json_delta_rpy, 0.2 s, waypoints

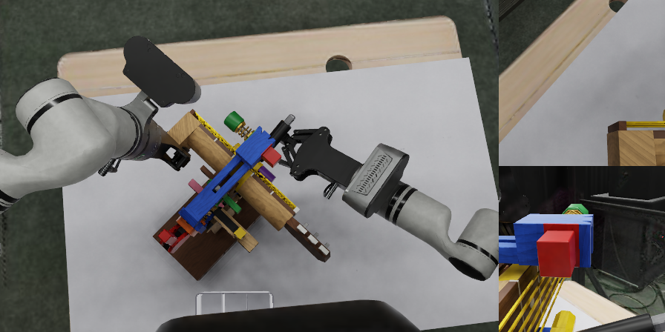R 351 -61 171, 63 70 -35, 75 -67 0, 0. L 346 104 215, 15 -19 -97, -77 -64 1, 26. Camera 147 14 1018, 19 -2 -98, -11 -99 0

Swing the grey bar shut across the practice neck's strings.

{"right": {"position": {"x": -2.1, "y": 4.6, "z": 15.4}, "rotation": {"roll": 5.3, "pitch": -4.6, "yaw": -0.2}}, "left": {"position": {"x": 0.0, "y": 0.1, "z": 0.0}, "rotation": {"roll": 0.0, "pitch": 0.0, "yaw": -0.1}, "grip": 0.00}}
